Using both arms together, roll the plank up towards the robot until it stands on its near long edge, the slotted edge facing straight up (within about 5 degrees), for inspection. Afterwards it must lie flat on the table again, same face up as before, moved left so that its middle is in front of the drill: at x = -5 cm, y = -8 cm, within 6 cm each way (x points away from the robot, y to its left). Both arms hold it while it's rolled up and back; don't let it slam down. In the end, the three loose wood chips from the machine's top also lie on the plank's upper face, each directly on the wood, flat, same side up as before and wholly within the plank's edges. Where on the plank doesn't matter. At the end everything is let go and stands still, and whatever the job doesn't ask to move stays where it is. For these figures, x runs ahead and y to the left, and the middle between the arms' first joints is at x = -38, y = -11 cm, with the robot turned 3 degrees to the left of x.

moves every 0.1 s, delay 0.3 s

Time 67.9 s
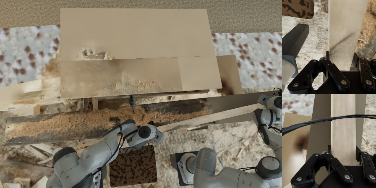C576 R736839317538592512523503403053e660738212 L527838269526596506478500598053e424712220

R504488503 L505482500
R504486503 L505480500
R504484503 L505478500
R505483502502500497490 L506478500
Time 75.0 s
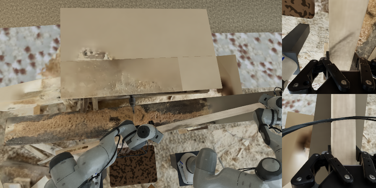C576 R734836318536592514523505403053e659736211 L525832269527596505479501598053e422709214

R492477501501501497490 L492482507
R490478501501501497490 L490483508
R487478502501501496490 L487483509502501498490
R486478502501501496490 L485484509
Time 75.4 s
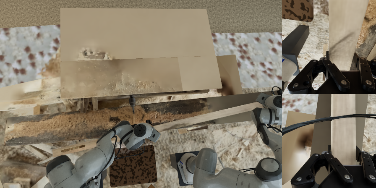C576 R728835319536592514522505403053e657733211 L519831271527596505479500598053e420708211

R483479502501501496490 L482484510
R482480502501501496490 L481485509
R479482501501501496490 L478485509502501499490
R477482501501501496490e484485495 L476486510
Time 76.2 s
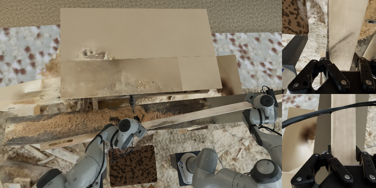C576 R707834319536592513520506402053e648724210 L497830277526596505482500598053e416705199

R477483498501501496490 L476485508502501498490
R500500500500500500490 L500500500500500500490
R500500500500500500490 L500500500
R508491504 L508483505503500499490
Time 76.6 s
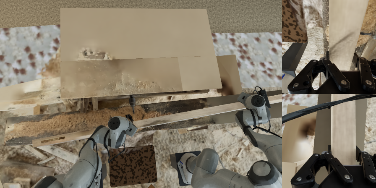C576 R695836318534593511519505402053e645721210 L484831278526596504483501599053e415704195

R514488505501501497490 L513475506504500499490
R519488506 L518475505504500499490
R522489506 L517481504
R527488506502500497490 L522477503
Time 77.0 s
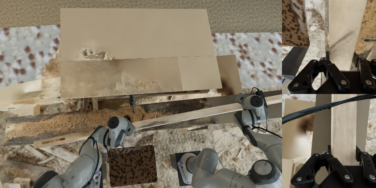C576 R695839317532594510519504402053e647722210 L484836277525597502483502599053e415705199

R531488507502500497490 L527477502
R530488506502500496490 L532477501503500500490
R533488506502500496490 L536476501503500500490
R537488507502500496490 L539477500503500499490
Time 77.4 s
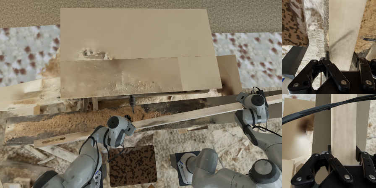C576 R695839318531595510519504402053e648723211 L484837278526597501483503598053e415705200

R527489505501500497490 L531479501
R530488504501501496490 L533476499
R529489504501501496490 L537477499502500498490
R521489504501500496490 L527479502502501497490e502500495
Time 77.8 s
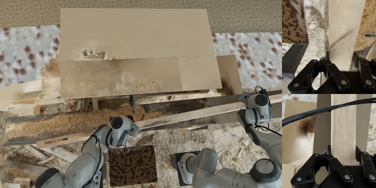C576 R700839319531595511519505402053e649725211 L489837277525597502483502598053e416705202

R520489504501501497490 L526479501502501497490
R510490502 L515482502502500498490
R509489502 L513482503503500498490e500499490
R509489502 L513482503503500498490
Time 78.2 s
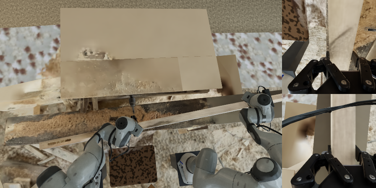C576 R705839320532594511519505402053e650726212 L495835276525597502483503598052e417705203

R508489502 L512483503503500498490
R506490502 L510483503502500498490
R506490502 L510483503502500498490
R506490502 L510484503
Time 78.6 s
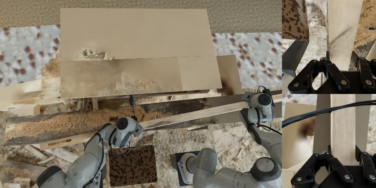C576 R706838320532594510519504402053e651726212 L495835276525597502483503598052e417705203

R506490502 L510484503
R506490502 L510484503
R506490502501500498535 L510484503502501498535
R506490502501500498535 L510485503502501498535
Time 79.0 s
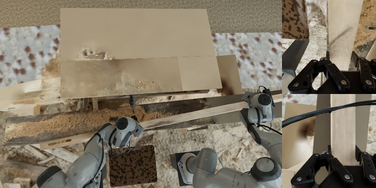C576 R706838320532594510519505402053e650726212 L495835276525597502482503598052e417705203

R506490502501500498535 L510485503502501499535
R499502496499500499527 L502498495499500501528
R497510493498500501518 L500503496500500500520
R501503497499500500509 L502500499501500499512
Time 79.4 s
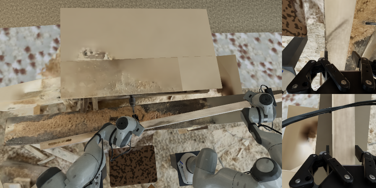C576 R708833322535593513519506402070e650726212 L498830278527596504483501599067e417705202

L501499498
R499501498
hold
hold
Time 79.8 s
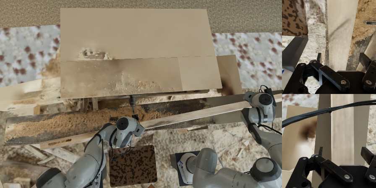C576 R708836320534593511519505402088e650725212 L498831277527596504483501599087e417705201

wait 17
R498502500500500498480 L497506499500499501480
R497504500499500497480 L494510498500499501480
R496505500499500497483 L493512498500499501483
R498503501499500497493 L495510499500499500492
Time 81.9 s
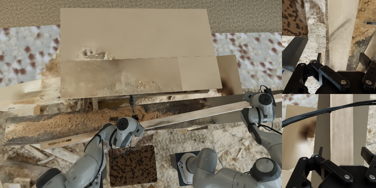C576 R707836320535593511519504402085e649725212 L498831277527596504483501598085e417705201

R499502500 L496507499
R499503500499500498500 L497507499500499500500
R499503500 L497507499
R499503500499500498500 L497507500
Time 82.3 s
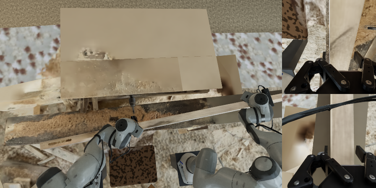C576 R706837320538592509519502402068e648724214 L495836276526597505481500598067e417705202

R499502500 L497506500500499501500
R499502500500500498460 L499503500500499501460
R501501500500500499460 L501501500500500501460
R501501501501500500460 L501501500500500500460
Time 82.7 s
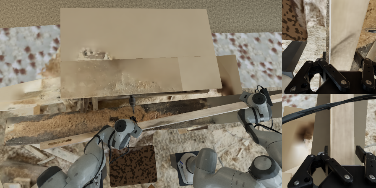C576 R705838319540591508520500402068e648724215 L493838276525597505480500598067e417705203

R501501501501500500460 L501501500500500500460
R501501501500500500460 L502501499500500500460
R501501501500500500460 L502501499500500500460
R501501501500500500460 L502501499500500500460
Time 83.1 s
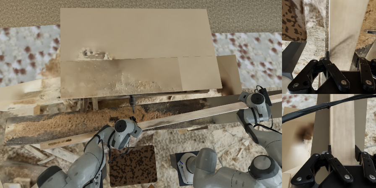C576 R705838319541591508520500402053e648724215 L493838276525597505480500598053e417705203

L502501499
L502501499
L502501499
L502501499
L502501499
L502501499
L502501499
L502501499
L502501499
L502501499
L502501499
L502501499
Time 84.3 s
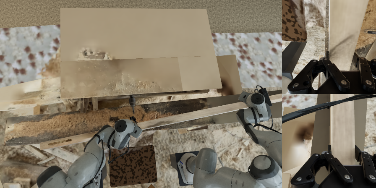C576 R705838319541591508520500402053e648724215 L493838276525597505480500598053e417705203

L502501499
L502501499
L502501499
L502501499
L502501499
R501498501 L502498500
R502496501501500499490 L502495500
R502494501 L504492500501500500490
R503491502 L505490501
R504490502501500498490 L505488501
R504488503 L506486502501500499490
R504487503 L506484502
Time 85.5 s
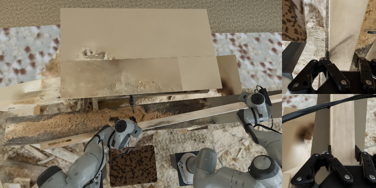C576 R705838319541591509520500402053e647723215 L493838276524597506480499598053e417705203

R504485503 L506482503
R504483504 L505480505
R500500500500500500490 L500500500500500500490
hold
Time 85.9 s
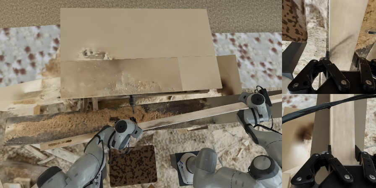C576 R705838319541591508520500402053e647723215 L493838275524597505480500598053e417705202

R501505501 L500505502
R501505501 L500505502
R500505501 L500505502
R500505501 L500505501
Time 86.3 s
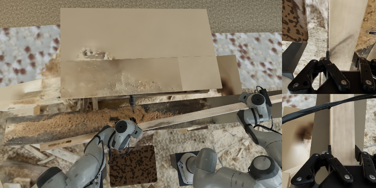C576 R705838318540591508520500402053e647723214 L493838275524597505480500598053e417705202

R500505501 L500505501
R500505501 L500505501
R500505501 L500505501
R500504501 L500505501
R502500503 L502500503
R503496504501500499490 L503496505501500499490
R504494504 L505494506
R505492505 L506491507502500499490
R505491506 L506490508503500498490
R505489506502499498490 L507488508503500498490
R505487506 L507486508503500498490
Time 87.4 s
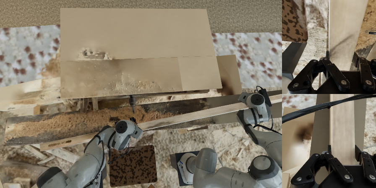C576 R705838318541591508520500402053e647723214 L493838275523597505480500598053e417705202

R505485506 L507484508
R505483506 L507482508
R505481506 L507480508
R505480506 L506479508
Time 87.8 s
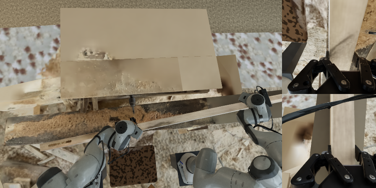C576 R705838318541591509520500402053e647723214 L493838275524597506480499598053e417705201

R505479506 L506479508
R505480506 L506480508
R506479507 L507481509
R506480508 L507482509
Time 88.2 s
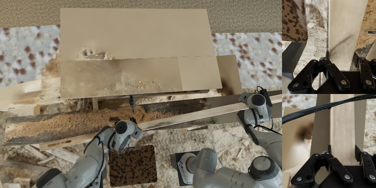C576 R705837318540591509520501402053e647723214 L493836274524597506480499598053e417705200

R506480508501500497490 L507483509
R505481509501500497490 L506484509
R505481509501500497490 L506484509
R505481509501499497490 L507484508
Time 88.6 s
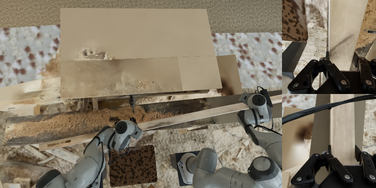C576 R705837318540591509520500402053e646722213 L493836275524597506480499598053e417705199

R506481509501499497490 L507484508
R506481509501499497490 L507484508
R506481509501500497490 L507484508
R506481509501500497490 L507484508
R506481509502500497490 L507484508
R506481509502499497490 L507484508
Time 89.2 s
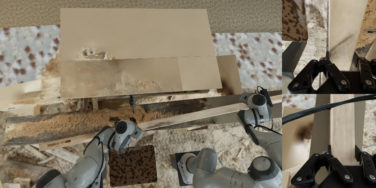C576 R705837318540591508520500402053e646722214 L493836275524597506480499598053e417705199

R506481509502499497490 L507484508
R505481509502499497490 L507484508
R500500500500500500490 L500500500500500500490
hold
R501503502 L501502502
R502505503 L501494505
R502505503 L501494505
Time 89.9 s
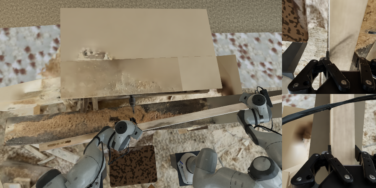C576 R704838317539592508520500402053e646722214 L493838273523597505480500598053e417705200

R501504503 L501494505
R501503502 L501494505
R500503502 L501494505
R500503502 L501494504
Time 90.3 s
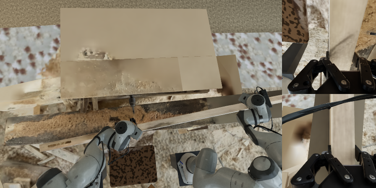C576 R704838317540591508520499402053e646722214 L493838273523597505480500598053e417705201

R500503502 L501494504
R500503502 L502494504
R500503502 L501494504
R500503502 L501494504
R500503502 L501494504
R502499503 L503490506
R503495505 L505485508502500499490
R504492506502499499490 L506483509503500499490
R505491506 L507481509503500498490
R500500500500500500490 L500500500500500500490
R500500500 L500500500
L498503498
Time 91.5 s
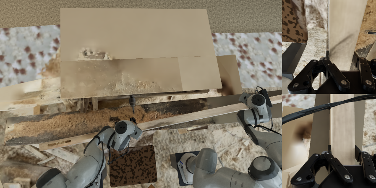C576 R704838317540591508520500402053e646722214 L493837274523597506481499598053e417705201

L498503498
L498503498
L498503498
L498503498
L498503498
L498503498
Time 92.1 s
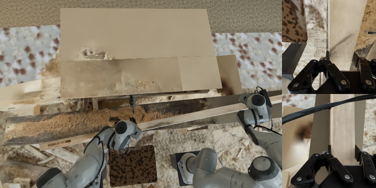C576 R704838317540591508520500402053e647723214 L493838275524597506481498598053e417705201

R502496501 L500499498500500500490
R503492502501500499490 L502495499501500499490
R504490503 L503493500
R505488503 L504490501
R506486504 L505488502501500499490
R506484505501499497490 L506487502
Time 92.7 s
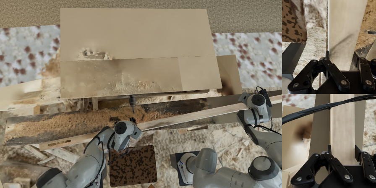C576 R704838317539592508520500402053e647723214 L493838275524597507481498598053e417705201

R500500500500500500490 L500500500500500500490
hold
R499505499 L499505500
R499505499 L499505500
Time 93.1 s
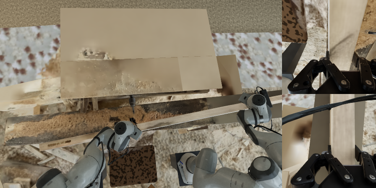C576 R704838317539592508520500402053e647723213 L492838274524597507481498598053e417705200

R499504500 L499505500
R499504500 L499505500
R499504500 L499505500
R499504500 L499504500
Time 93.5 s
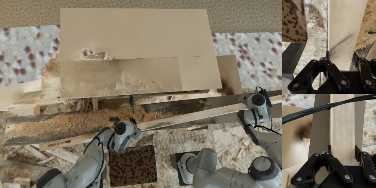C576 R704838317539592508520500402053e647723213 L492838274524597507480498598053e417705200

R499504500 L499504500
R499504500500500501514 L499505500500500500514
R499504500500500501513 L499505500500500500513
R499504500500500501513 L499504500500500500513
R499502501501500500507 L500503499499500500508
R501499501 L501499499
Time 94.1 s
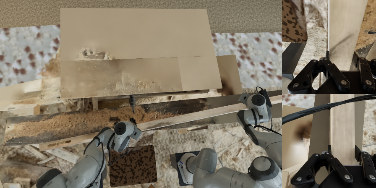C576 R704839317539592507520499402059e647723213 L492838274525597507480498598058e417705201

hold
hold
hold
hold
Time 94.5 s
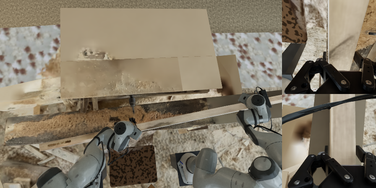C576 R704839317539592508520500402066e647723213 L492839274524597507480498598066e417705201

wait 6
R501498501 L501499499
R501497501500500498500 L501499499499500499500
R501497501500500498460 L501499499498500499460
R500499500500500499460 L500500501499501500460
R500500500500500500460 L501500501500501500460
R500500500500500501460 L501500500500500500460
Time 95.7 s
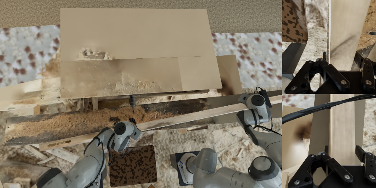C576 R704838317541591508520500402063e647723214 L492839273525597505480500598063e417705201

R500500500500500501460 L501501500500500500460
R500500500500500500460 L501501500500500500460
L501501500500500500460
hold
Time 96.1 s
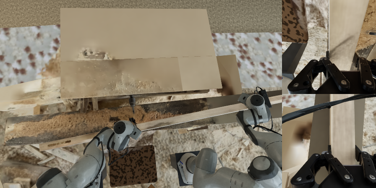C576 R704838317540591508520500402053e646722214 L492838274525597505481500598053e417705201

hold
hold
hold
hold
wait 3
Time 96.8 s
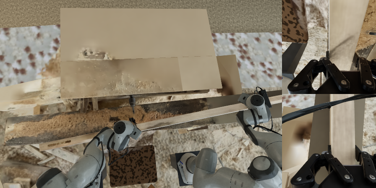C576 R704838317541591508520500402053e646722214 L492838274525597505481500598053e417705201

R500498501 L501498501
R501495502 L501495502501500500490
R501493502501499499490 L502492503
R502491503 L502490504502500499490
R502489503 L503488504
R502488504 L503486505
R502485504 L503485505
R502483504 L503483505
R503479505 L504480506
R504476506501500497490 L505478508503500499490
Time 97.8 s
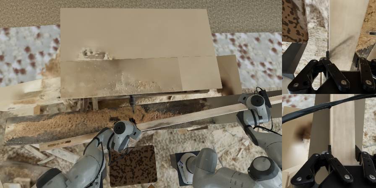C576 R704838317540591508520500402053e646722213 L492838273525597505481500598053e417705200

R500500500500500500490 L500500500500500500490
R500500500 L500500500
R501505502 L501505502
R501509502 L501509502
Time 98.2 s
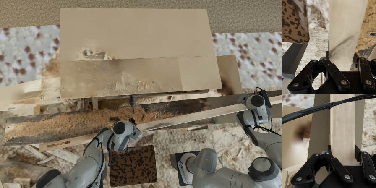C576 R703838316539592508520500402053e646722213 L491838272524597504481500598053e417705200

R501509502e505505503 L501508502e501502510
R501509502e506505502 L500508502
R500509502 L500508502e501502510
R500509502e506505501 L500508502
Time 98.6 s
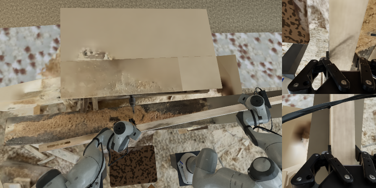C576 R703838316540591508520499402053e646722213 L491838272524597504481500598053e417705200

R500509502 L500507502e501501509
R500509502e506505502 L500508502e501501510
R500508502 L500507503e501501509
R500508503 L500507502
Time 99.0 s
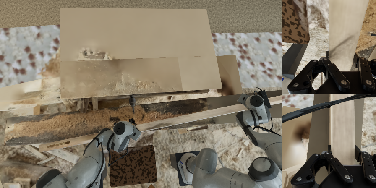C576 R703838316541591508520499402053e646722213 L491839272524597504481500598053e417705200

R500508503 L500507502
R500508502 L500507502e501501509
R501506503 L501505503e501501508
R502503504501500500490 L502503504e502501506
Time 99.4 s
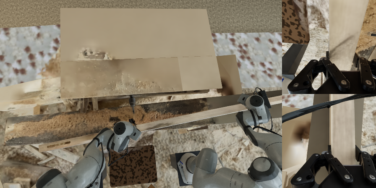C576 R703838316541591507520499402053e646722213 L491839272524597505481500598053e417705200

R503501505 L503501505501500500490
R503499506 L504499506
R504498506501499499490 L504497507502500499490
R504496507 L505495508
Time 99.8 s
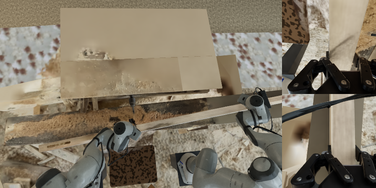C576 R703838316541591507520499402053e646722213 L491839272524597504481500598053e416705200

R505494508 L506494509502500498490
R505493508 L506492509503500498490
R505492508502499499490 L507491509503500498490
R505490509 L507490510503500498490
R505490508 L507489510503500498490
R505489508 L507488509503500498490
R505488508 L507488509503500498490
R505488508 L507487509503500498490
R505488508 L507487509503500498490
R505488508 L507487509503500498490
R505488508 L507487509503500498490
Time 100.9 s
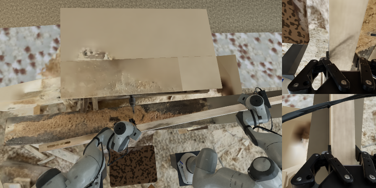C576 R703838316541591507520499402053e646722213 L491839272524597505481500598053e416705201

R500500500500500500490 L500500500500500500490
hold
hold
hold
